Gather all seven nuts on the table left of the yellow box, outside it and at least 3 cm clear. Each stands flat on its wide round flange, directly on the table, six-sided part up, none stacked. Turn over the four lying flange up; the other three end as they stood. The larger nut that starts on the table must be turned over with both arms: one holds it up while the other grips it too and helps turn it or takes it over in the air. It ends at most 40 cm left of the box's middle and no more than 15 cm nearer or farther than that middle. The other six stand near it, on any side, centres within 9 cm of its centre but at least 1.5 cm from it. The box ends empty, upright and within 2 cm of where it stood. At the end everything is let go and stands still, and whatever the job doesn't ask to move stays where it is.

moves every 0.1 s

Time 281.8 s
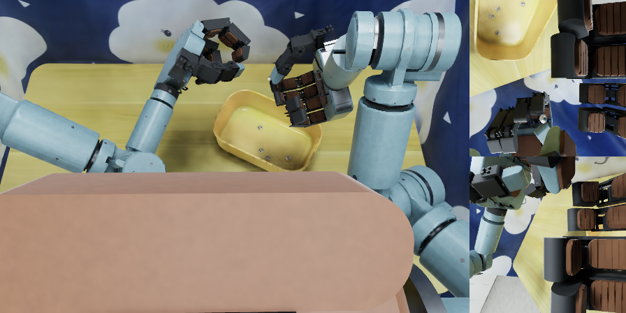C564 R516643356402520498480402502008e549632294 L504636362589542483514511598020e416600317

R499495501498501504500 L505499499500500499500e510497497
R499496501498501503500 L505499499
R498497501499501503500 L504500499500500499500
R499497501 L503500500
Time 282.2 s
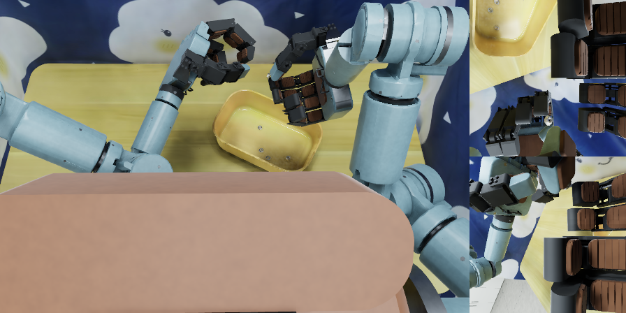C564 R515641357401515499485401504008e549631295 L506635362590540483514510598020e419599316

R499498501499501501500e504499505 L503500500
R499498501499501502500e505499505 L503500499
L503500499
R500498500499501501500 L503500499
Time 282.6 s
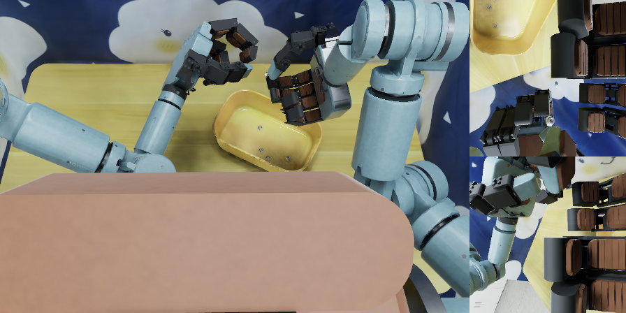C564 R514641357401513500487401506008e550630296 L507635362590540483514510598020e420600315

R499498500 L502500499
R499498501500500502500 L502501499
L502500499
R500499500499501501500 L502500499
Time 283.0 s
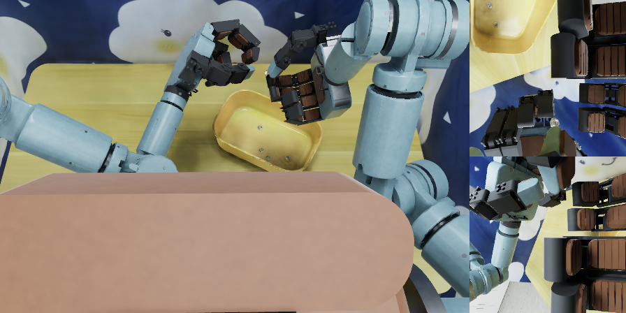C564 R514640357401512500488401507008e550630296 L508635361590540483514510598020e421600315

R500498500 L502500499
R500498501499500501500 L502500499
R499499501 L503500499
R499499500500500501500 L503501499
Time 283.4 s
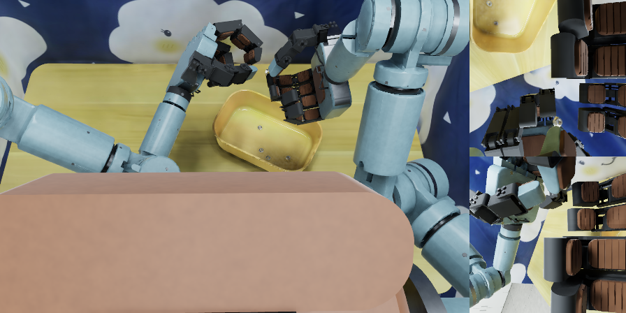C564 R514640357401510501490401508008e550629297 L509635361590540483514510598020e421600315

R500498500500501502500 L502501500
R500499501 L502500500
hold
hold
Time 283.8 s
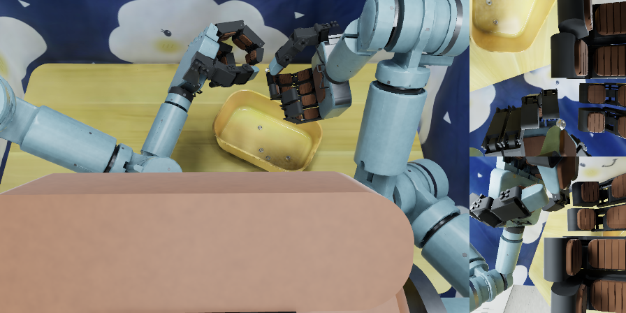C564 R514639358400509502492401508008e550629297 L510635361590540483514510598020e422601315

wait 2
L500501499504500498500
L500503498508501497500
L501505498508501498500
L501504499505500499500
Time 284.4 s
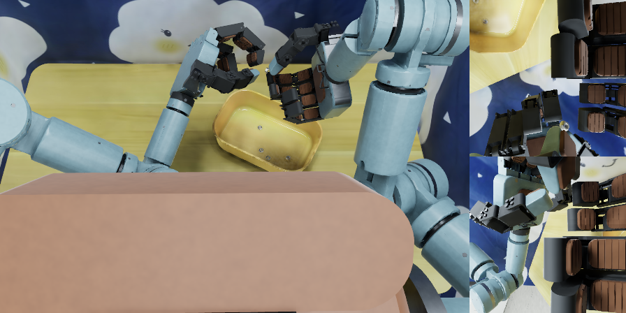C564 R514639358400509502492401508008e550629297 L510636360591539486515500599020e424606313

L500503499504500498500e497517498
L500502499506501497500e495521498
L500504500505500498500
L500504499505500498500
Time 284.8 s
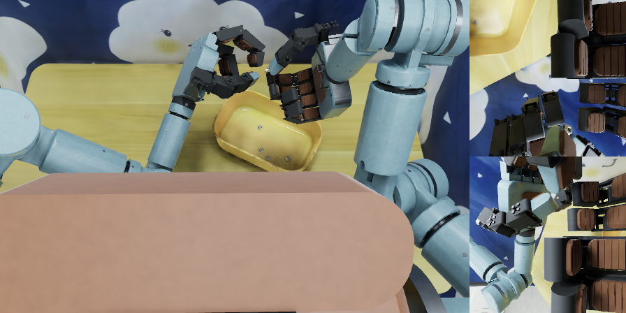C564 R514639358400509502492401508008e550629297 L510637360592536489516491598020e423613312

L501502499505501498500
L501503499505500499500e495518497
L500503499505500498500e494521496
L499504500505500498500
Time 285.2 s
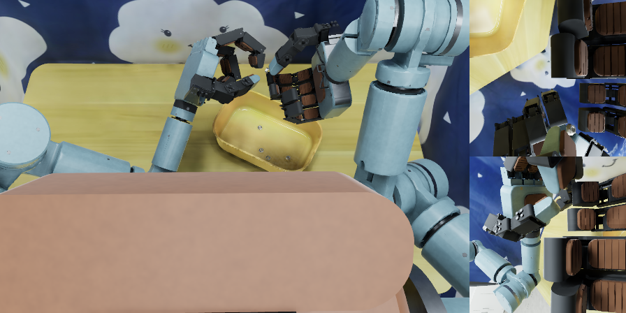C564 R514639358400509502492401508008e550629297 L511638360593535491516482597021e423621310

L500503499506500498500
L500502499505501498500
L501502499e494513497
L502502499e493511498
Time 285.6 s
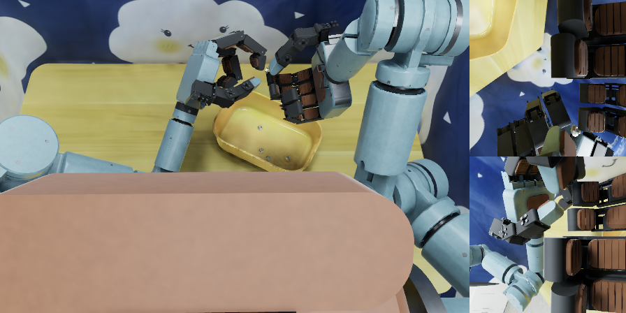C564 R514639358400509502492401508008e550629297 L511638359594534492516476596021e423626308

hold
hold
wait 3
L501498500
L502497499
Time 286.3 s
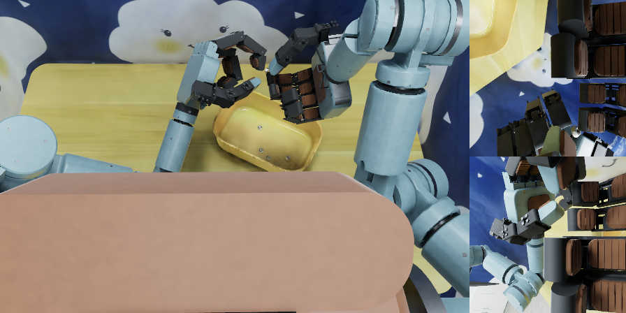C564 R514639358400509502492401508008e550629297 L511638359594533492516477596021e423627308

L501498499
hold
hold
hold
L501500500
L501500499
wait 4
L501500500
L502500500
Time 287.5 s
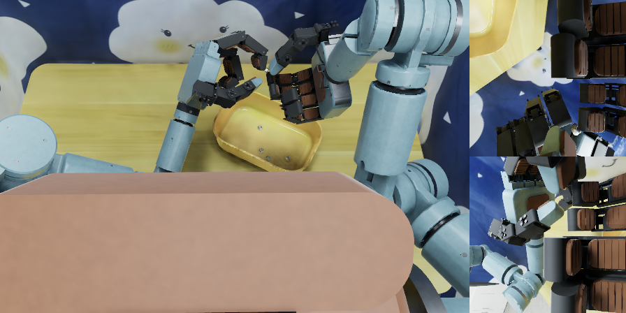C564 R514639358400509502492401508008e550629297 L512638359594533492516476596021e423626308

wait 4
L499500500
L498500501
L499499503
L500498503
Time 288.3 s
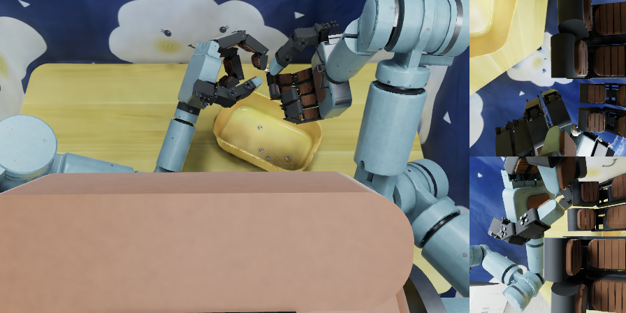C564 R514639358400509502492401508008e550629297 L512638359594534492516477596021e423626308

L501498503
L501498503
L500499503e496504500
L501499502e496505500
